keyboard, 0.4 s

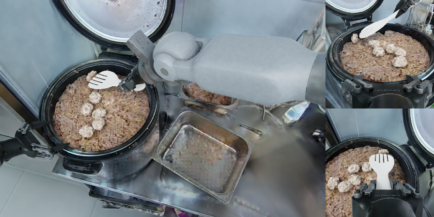R -125 593 446, -52 78 36, 56 0 83, 33. L -317 670 317, 57 56 60, 72 0 -69, 102. Camera 951, 0 86 51, 100 0 0

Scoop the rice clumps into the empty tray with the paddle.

R> d9 r1 i1 q3 x33
